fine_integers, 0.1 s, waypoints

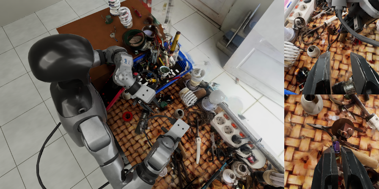R 254 -236 78, 57 17 -80, 31 -95 2, 8. L 218 -125 175, 35 -74 -57, -93 -34 -14, 25. Camera 63 -292 778, 21 36 -91, 86 -51 0
25448,-23636,7807,-28718,-4665,-9555,848,21811,-12461,17544,19647,-14891,11400,2476

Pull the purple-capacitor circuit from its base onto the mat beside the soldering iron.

27266,-23038,7332,-29063,-6692,-6192,12,21773,-12479,17562,19738,-14871,11359,2544
